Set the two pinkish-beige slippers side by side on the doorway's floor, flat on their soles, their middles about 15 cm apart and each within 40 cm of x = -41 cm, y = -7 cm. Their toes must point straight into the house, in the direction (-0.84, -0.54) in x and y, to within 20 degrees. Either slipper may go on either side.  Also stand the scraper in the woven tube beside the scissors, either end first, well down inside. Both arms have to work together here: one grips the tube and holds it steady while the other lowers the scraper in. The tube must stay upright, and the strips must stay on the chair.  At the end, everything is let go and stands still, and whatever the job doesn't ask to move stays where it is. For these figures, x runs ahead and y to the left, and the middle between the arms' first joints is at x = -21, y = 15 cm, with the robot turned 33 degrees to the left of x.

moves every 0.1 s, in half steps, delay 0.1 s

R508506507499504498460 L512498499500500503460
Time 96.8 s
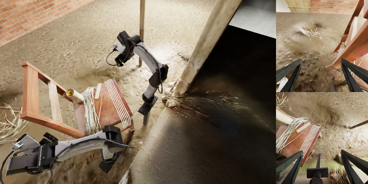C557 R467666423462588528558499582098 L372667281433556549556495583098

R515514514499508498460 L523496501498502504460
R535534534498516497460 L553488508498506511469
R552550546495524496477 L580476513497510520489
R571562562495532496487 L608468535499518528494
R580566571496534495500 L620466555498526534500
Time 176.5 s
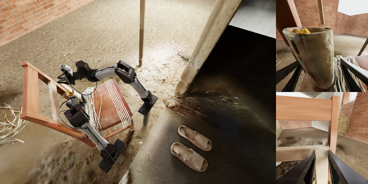C557 R362668380405498467468497595034 L367727384462504592592494538094

R500474493497498510490
R500474493499498508490
R501478494499500508490
R501484494498500507490
R501490494
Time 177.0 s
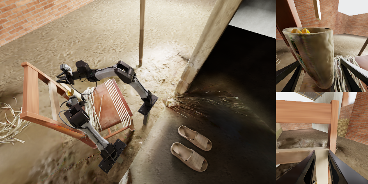C557 R361666380406494467468496595034 L367727384462504592592494538094

R501496494
hold
hold
R501504502
R501506502
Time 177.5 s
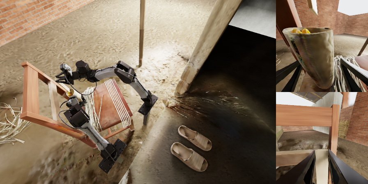C557 R361664379406492467467496594034 L367727384462504592592494538094

R501506502
R500506500
R501506502
R501504502
R501506502
R501506502
R500504500
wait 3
L500500500500500500495
L500500500500500500495
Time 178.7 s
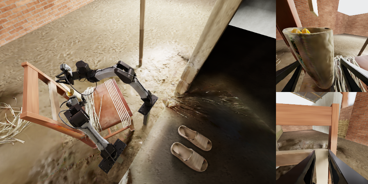C557 R361664379406492467467496594034 L367727384462504592592494538093

L500500500500500500495
L500500500500500500495
L500500500500500500495
L500500500500500500495
L500500500500500500495
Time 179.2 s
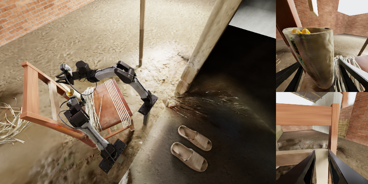C557 R361665379406493467467497594034 L367727384462504592592494538085

L500500500500500500495
L500500500500500500495
L500500500500500500495
L500500500500500500495
L500500500500500500495
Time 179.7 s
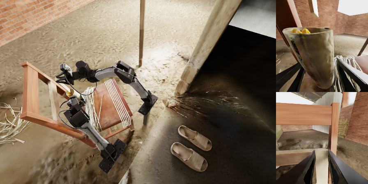C557 R361665379406493467467497594034 L367727384462504592592494538076

L500500500500500500495
L500500500500500500495
L500500500500500500495
L500500500500500500495
L500500500500500500495
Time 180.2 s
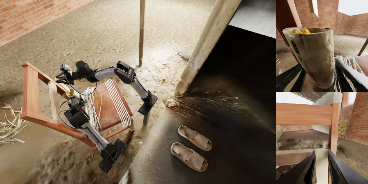C557 R361665379406493467467497594034 L367727384462504592592494538067

L501500502500500500495
L500500500500500500495
L500500500500500500495
L500500500500500500495
L500500500500500500495
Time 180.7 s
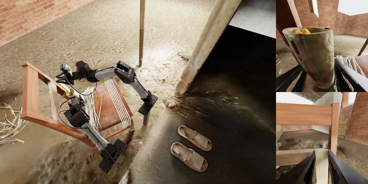C557 R361665379406493467467497594034 L367727384462504592592494538063

L500500500500500500508
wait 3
R501502502
R501506502
R501514502
R502520503
R502530503
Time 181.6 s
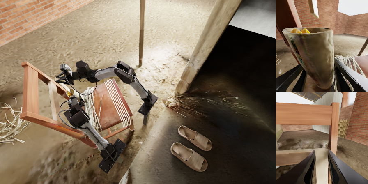C557 R361665379406493467467497594034 L367727384462504592592494538063

R504536505
R504544505
R503554508
R503570510
R502586513
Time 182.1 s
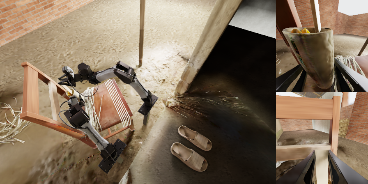C557 R363670379406493467467497594034 L367727384462504592592494538063

R503602515
R505602514
R506570511
R505556514
R507546512502498506490
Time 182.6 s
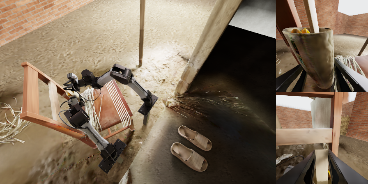C557 R363687379406495468468498595034 L367727384462504592592494538063

R508550514
R507554512
R506556511
R504556509
R505556506
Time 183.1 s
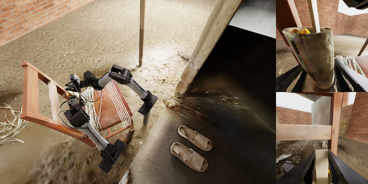C557 R364690380406491467467496594034 L367727384462504592592494539063

R503562508
R503566510500500493490
R503566510498500491490
R504564509498500491490
R504554509
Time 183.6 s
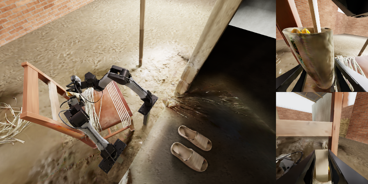C557 R365694380406491467467495594034 L367727384461504592592494539063

R504544509
R503540508
R503540508
R502540509
R502540509
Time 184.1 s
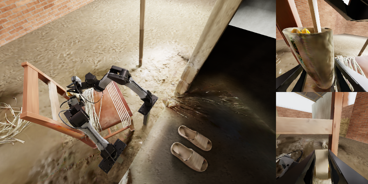C557 R365695380406491467467495594034 L367727384461504592592494539063

R502540509
R502538509
R504524505
hold
R502486499
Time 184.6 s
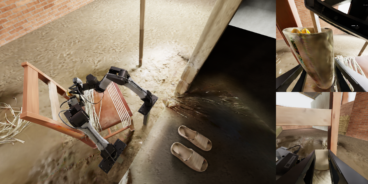C557 R365702382406494467467498595034 L367727384461504592592494539063

R500484497
R500484500
R500486500
R500486500
R500486500
R500486500
R500486500
R500488500
R500488500
R500488500
R500488500
R500488500
R500488500
R500488500
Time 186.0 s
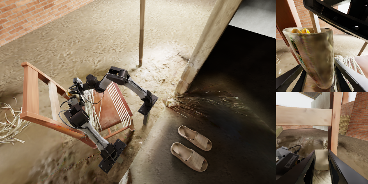C557 R365702381406494467467497594034 L367727384462504592592494538063

R500490500
R500494500
hold
hold
hold
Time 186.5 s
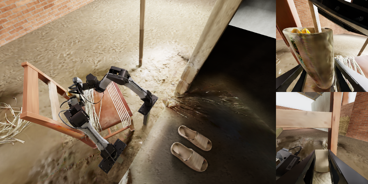C557 R365700381406493467467497594034 L367727384462504592592494538063

R498502501500500500514
R498502501500500500511
R498502501500500500507
hold
hold
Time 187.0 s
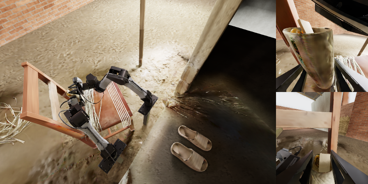C557 R365700381406493467467497594045 L367727384462504592592494538063

hold
hold
R501498502
R502494503
R513478508
R524462512
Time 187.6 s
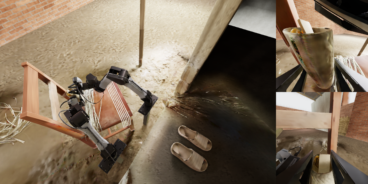C557 R365699382406493467467496594045 L367727384462504592592494538063

R553448515
R579450516
R596464516498498491500
R600472514497498490500
R580490508497496490500
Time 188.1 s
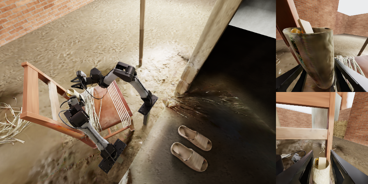C557 R377684386406489468469493595045 L367727384462504592592494538063

R558506502496496488500
R529526496495496486500
R515540494494496485500
R506542495494498485500
R508540497494498485500
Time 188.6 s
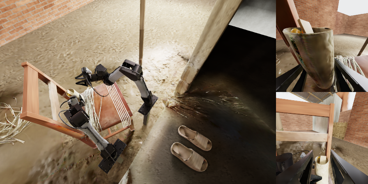C557 R386678387407488467467492594045 L367727384462504592592494538063

R506538498494500485500
R506538498492500486500
R504530499494500489500
R502516499495500494500
R500506500
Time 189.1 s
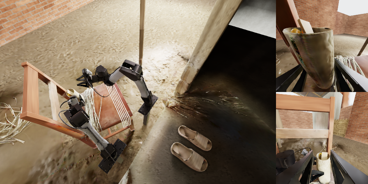C557 R387683386406492466467496594045 L367727384462504592592494538063

hold
hold
hold
hold
hold
L500500500500500500514
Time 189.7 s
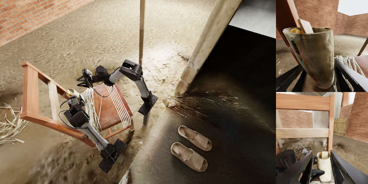C557 R387683386406493466467497594045 L367727384462504592592494538063

hold
L500500500500500500496
L500500500500500500495
hold
hold
